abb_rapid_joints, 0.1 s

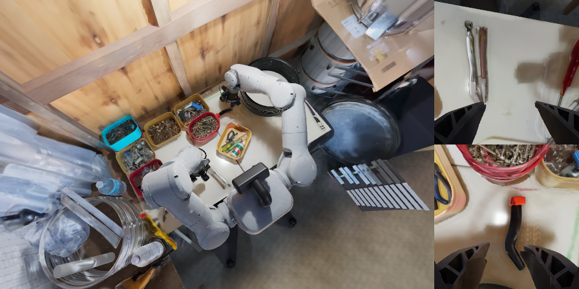R joints -155 64 116 -67 60 0 57, 514 -239 121, -1 14 -99, 99 10 0, 42. L joints 119 84 -108 -131 -26 -21 -22, 235 121 134, -13 -2 -99, -18 98 0, 56. Camera 27 151 1258, 26 -16 -95, -53 -85 0
T_ROB_R: MoveAbsJ [-155.5,63.6,116.4,-66.6,59.9,0.2,57.1], vmax, fine, tool0;
T_ROB_R: g_MoveTo 42.0;
T_ROB_L: MoveAbsJ [119.2,83.9,-107.8,-131.2,-25.9,-21.0,-22.2], vmax, fine, tool0;
T_ROB_L: g_MoveTo 55.8;

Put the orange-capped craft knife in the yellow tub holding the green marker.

T_ROB_R: MoveAbsJ [-157.4,64.4,116.8,-63.3,60.2,-0.9,58.0], vmax, fine, tool0;
T_ROB_R: g_MoveTo 42.1;
